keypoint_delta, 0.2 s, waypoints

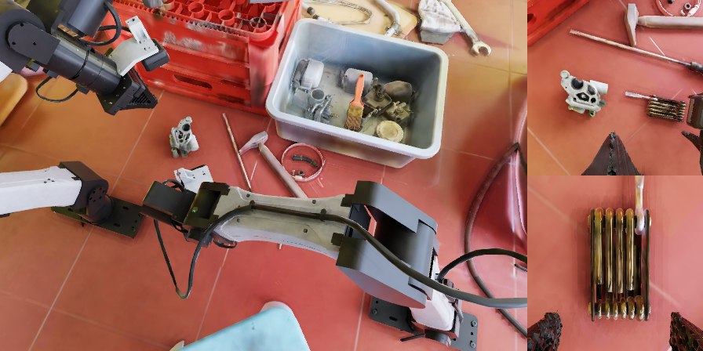R -110 686 221, -12 92 38, 93 -3 37, 67. L -199 498 368, 46 87 15, 53 -14 -84, 0. Camera 728, 1 91 41, 100 -1 0

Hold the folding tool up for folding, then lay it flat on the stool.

R499511508492498499501499502 L500500500500500501500500501
